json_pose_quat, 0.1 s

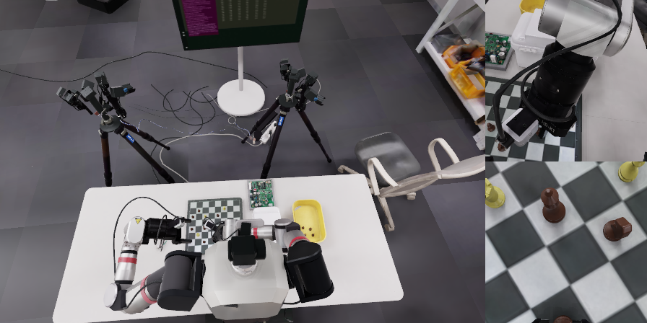R 252 131 49, 22 34 -91, 85 -53 0, 11. L 215 249 293, 1 -85 -53, -98 -10 15, 86. Camera -90 7 1497, 48 -2 -88, -6 -100 -1
{"right": {"position": [0.252, 0.131, 0.049], "rotation": [0.098, -0.856, -0.473, -0.183], "gripper": 0.011}, "left": {"position": [0.215, 0.249, 0.293], "rotation": [0.370, 0.672, -0.559, 0.313], "gripper": 0.086}}

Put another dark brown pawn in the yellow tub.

{"right": {"position": [0.252, 0.129, 0.077], "rotation": [0.100, -0.856, -0.472, -0.184], "gripper": 0.000}}
